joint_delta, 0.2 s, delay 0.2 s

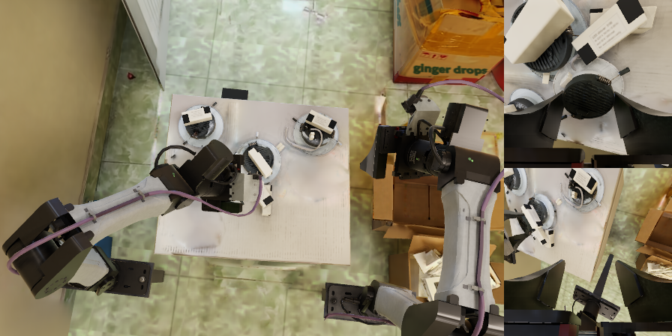R joints -8 81 73 -59 -28 -12, 292 -276 190, 39 42 -82, 24 -90 -35, 84. L joints -44 92 48 -14 12 42, 245 56 42, 22 -51 -83, -97 -7 -22, 77. Camera 31 -28 1037, 25 3 -97, 11 -99 0

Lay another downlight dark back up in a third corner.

R500500500500500500499 L538454567384515535459
